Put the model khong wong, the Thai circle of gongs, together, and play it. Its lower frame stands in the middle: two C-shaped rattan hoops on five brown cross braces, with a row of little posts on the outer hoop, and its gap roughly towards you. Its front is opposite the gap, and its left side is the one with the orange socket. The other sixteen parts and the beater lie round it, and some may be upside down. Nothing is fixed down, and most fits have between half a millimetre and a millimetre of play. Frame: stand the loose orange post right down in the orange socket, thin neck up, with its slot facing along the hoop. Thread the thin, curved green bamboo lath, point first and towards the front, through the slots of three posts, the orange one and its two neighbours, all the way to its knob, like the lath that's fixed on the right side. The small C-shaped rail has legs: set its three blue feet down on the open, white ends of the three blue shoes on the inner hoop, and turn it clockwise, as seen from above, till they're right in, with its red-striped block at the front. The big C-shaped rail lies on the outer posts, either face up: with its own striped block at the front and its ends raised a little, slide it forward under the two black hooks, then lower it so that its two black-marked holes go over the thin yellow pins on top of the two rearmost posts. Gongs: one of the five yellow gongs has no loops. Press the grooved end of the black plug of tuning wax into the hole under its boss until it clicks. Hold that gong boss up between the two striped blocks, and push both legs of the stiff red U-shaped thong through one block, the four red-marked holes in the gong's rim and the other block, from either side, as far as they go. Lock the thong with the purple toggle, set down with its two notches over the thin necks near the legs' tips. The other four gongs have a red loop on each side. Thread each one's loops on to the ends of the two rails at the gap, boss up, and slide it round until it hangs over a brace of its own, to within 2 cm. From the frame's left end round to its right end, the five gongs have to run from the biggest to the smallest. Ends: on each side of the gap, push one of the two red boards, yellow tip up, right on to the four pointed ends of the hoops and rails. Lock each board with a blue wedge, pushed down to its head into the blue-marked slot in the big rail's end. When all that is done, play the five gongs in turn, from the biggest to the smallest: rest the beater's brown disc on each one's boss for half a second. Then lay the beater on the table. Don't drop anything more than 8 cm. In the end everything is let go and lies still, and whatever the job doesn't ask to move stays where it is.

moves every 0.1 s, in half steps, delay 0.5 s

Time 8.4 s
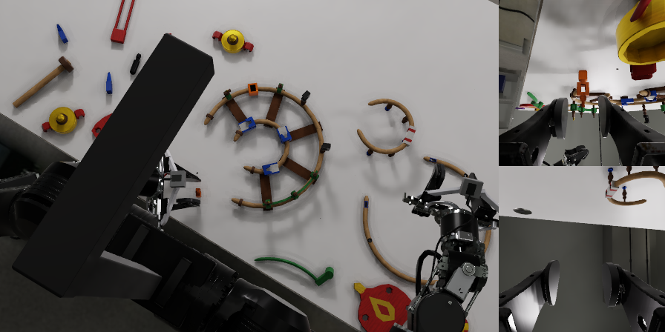C578 R590751302524542587404501526051e550725212 L476790296577564498503500600038e392733280

L505500497
L506498499499502498462
L503498498499502498462
L503500498500500500477
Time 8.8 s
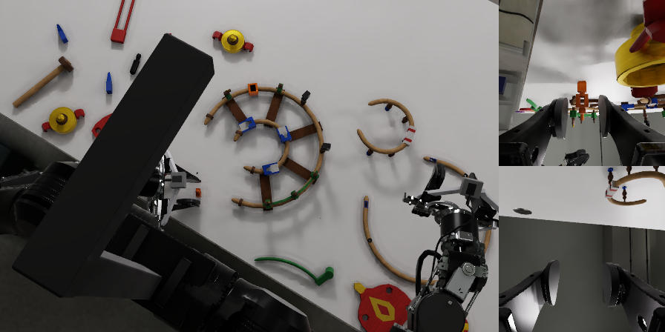C578 R590751302524542587404501526051e550725212 L475793297576565498503500600038e393734281

L502500496500500500485
L502500496500500500485
L502500499500500500485
hold
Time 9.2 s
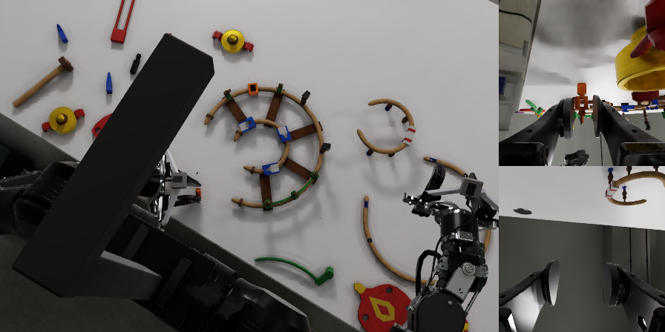C578 R590751302524542587404501526051e550725212 L475793297576564498503499600016e393734281

hold
hold
hold
L497490499
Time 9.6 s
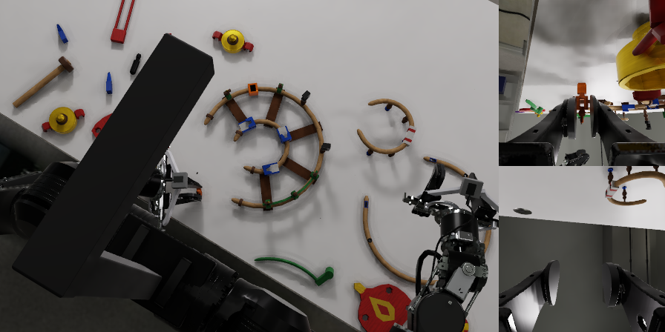C578 R590751302524542587404501526051e550725212 L475794297576564498503500600016e393734281

L497478499
L499456503
L498438513
L518436547502496499490
L535442579502494499490
L550456614506492499490
L558466628508492498490
L563480632507490496490e565522583
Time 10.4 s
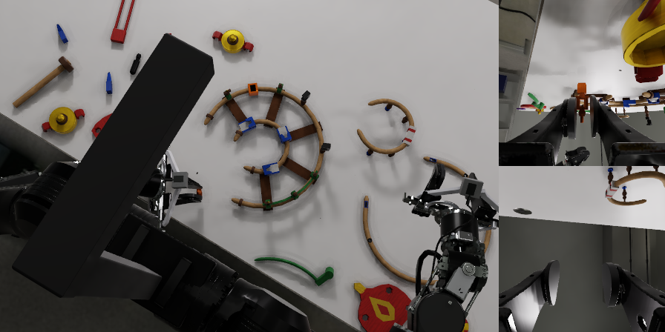C578 R590751302524542587404501526051e550725212 L476786297576565497503501600016e393733283

L565486631504490495490e571516586
L562496626503490498490
L564500625505490497490
L558508607505492497490
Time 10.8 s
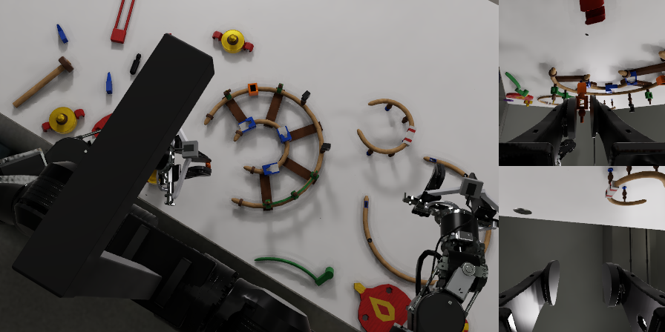C578 R590751302524542587404501526051e550725212 L483779313575566500498502600016e398735292

L552514593502492496490e568492560
L538520566501494497490e551486551
L526524552
L516520532
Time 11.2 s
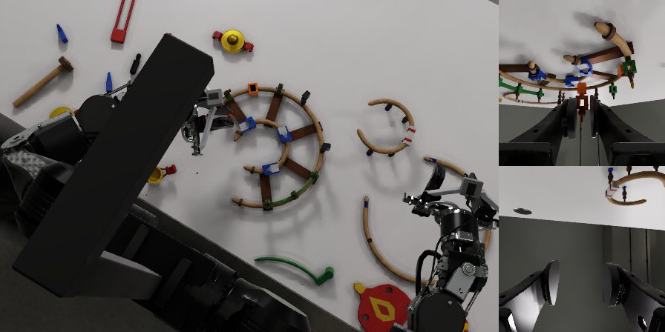C578 R590751302524542587404501526051e550725212 L494780337575566506491501600016e411738305

L512516516
L507506508
L502500503e499490510
L502496503e494490510
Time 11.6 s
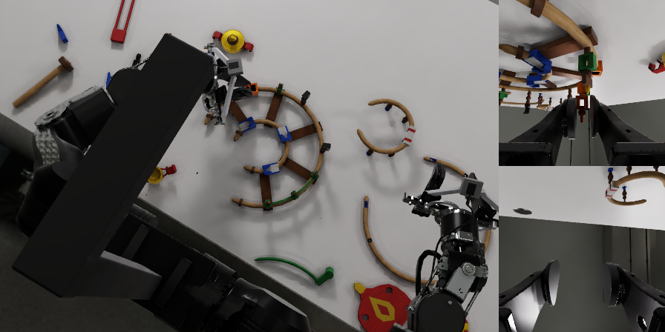C578 R590751302524542587404501526051e550725212 L501784351576565510487500599016e422738313

L497498506
L496496509
L495498507
L496498505
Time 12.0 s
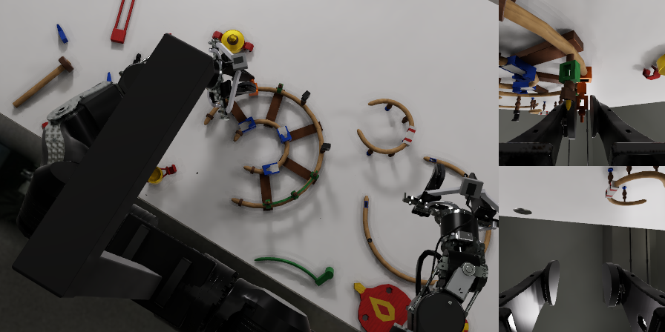C578 R590751302524542587404501526051e550725212 L503787352576564509488500599016e426738315

L498500504
hold
hold
hold
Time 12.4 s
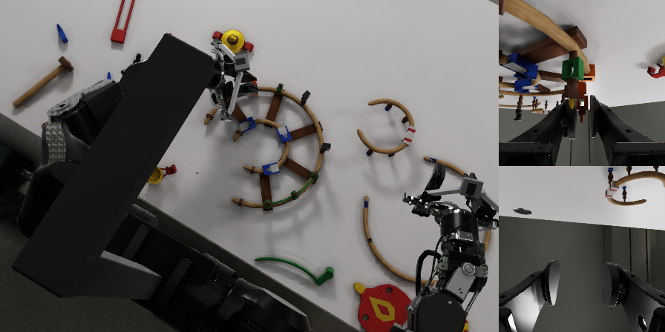C578 R590751302524542587404501526051e550725212 L503787352576565509489500599016e426737316

hold
L498498501500498500490
L494494501
L495502499
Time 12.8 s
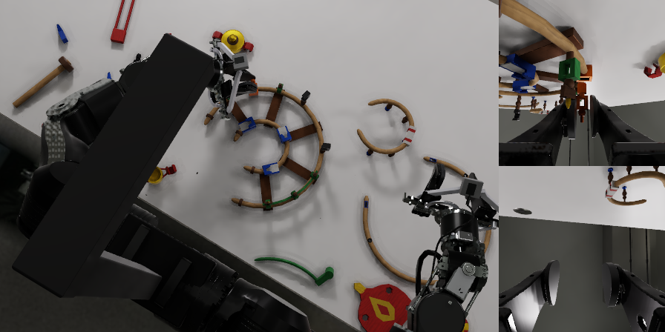C578 R590751302524542587404501526051e550725212 L503786353576564510488499599016e425737316

L498512497
L500520496e501492509
L501524495e503492512
L501518497
L498514501
L497512499
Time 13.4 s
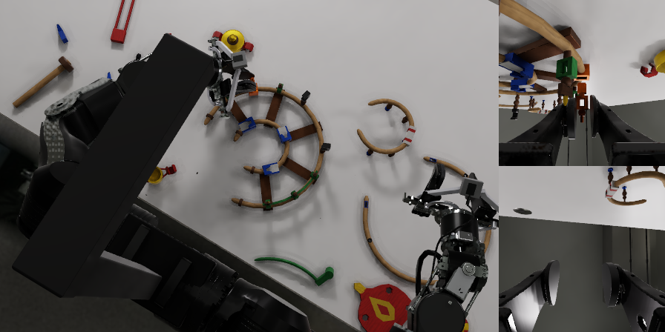C578 R590751302524542587404501526051e550725212 L502786354576564511487499599016e425736317

L500508496
L498506497
L498506497
L498506497
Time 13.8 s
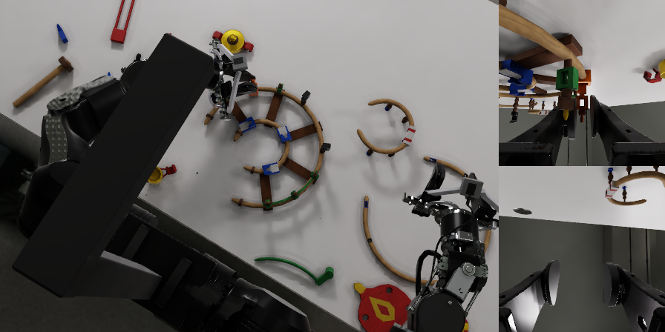C578 R590751302524542587404501526051e550725212 L503789354577563511486500599016e426736318

L499504498
L499504498
L499504498
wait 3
R494500494498496497475 L499500498500500500515
R487498489497494495475 L500500500500500500515
R466502474490484487487 L496488500499500498511
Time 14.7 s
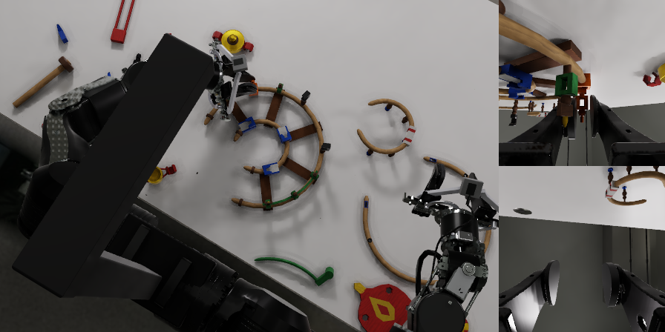C578 R590751302524542587404501526051e550725211 L503790354576564511487499599016e426736318

R449506460483476482500 L491476501
R431512445478468478500 L482458501
R419514436475464473500 L473444502e449468511
R410520430472460472500 L473428502502494499500e444462514
R407524427472458472500e501422439 L471422503502494503500
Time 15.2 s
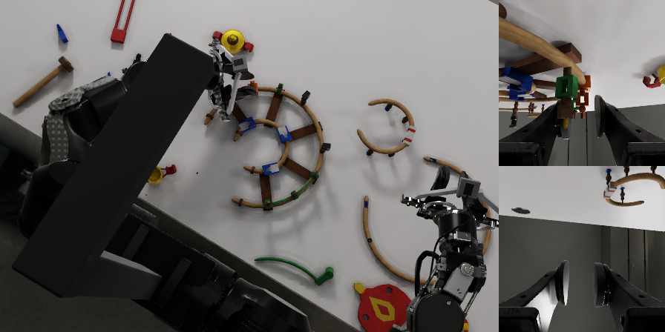C578 R586751301522543588402505521027e550723209 L502790353575565510487500599029e425735318

R407530427470460473500e502422448 L463404503501486502500
R406534425469458474500 L446396503500476504500
R405536428471458475500 L425410498498468508500
R407538427471460475500 L411430494494464510500
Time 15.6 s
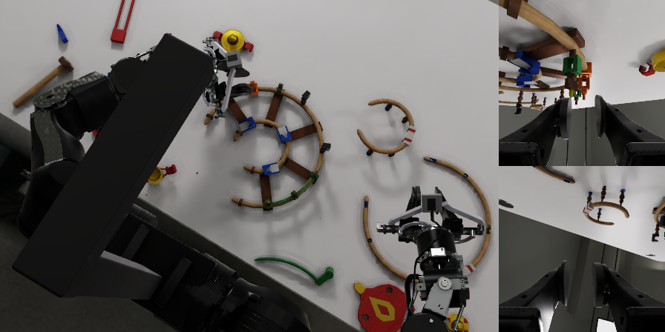C578 R572752291510552585403524497026e549715199 L498781352575565511485501599029e418731319

R405544428472460477500 L402448490494460513500
R403548429472462477500 L399458490495458515500
R406558434474464478500 L400468487493460516500
R410562441478464483500 L401474489493460516500
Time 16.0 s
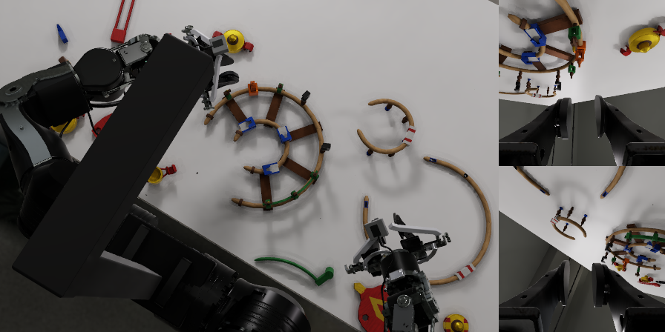C578 R555757278500565576415540465026e549705190 L489763353570568522468502595029e405723319

R426570453483472487500e477536497 L411482490494462513500
R439574464487480489500 L422488490495468512500
R463570480493488492500 L437492491496476509500
R479564492496494498500 L449494493498480508500
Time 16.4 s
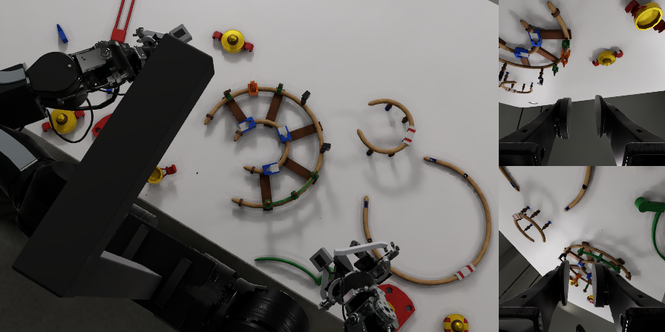C578 R540765265496578562438547437026e546702187 L471755351554575537441503581029e392711314

R489544497 L467496496499486505500e488478488
R494528501500498500500 L482496497499494503500e492490491
R497512502e507506508 L493500495
R498504501e508500507 L496500493
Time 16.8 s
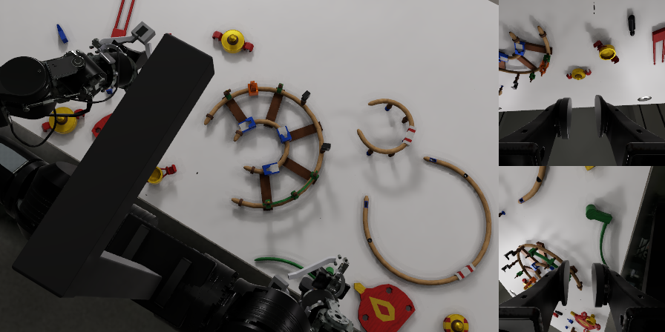C578 R528780257495585553454545423026e542708186 L455752350539581545423501564029e385700310

L501496497
R504500500 L502496499
L503496501
L503496501
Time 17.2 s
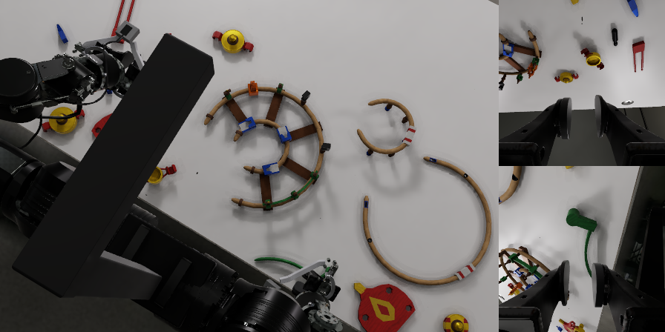C578 R526786256494585553455545423026e539713186 L450752350533582547419499559029e383696309

hold
hold
hold
hold
